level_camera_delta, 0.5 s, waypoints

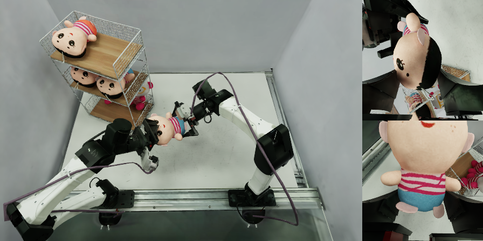R -14 756 412, -84 44 -31, -45 -27 85, 86. L -101 705 365, 73 53 43, -44 85 -30, 76. Camera 968, 0 86 51, 100 0 0

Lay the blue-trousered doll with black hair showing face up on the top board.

R547478515499499498501 L501501499499501500459
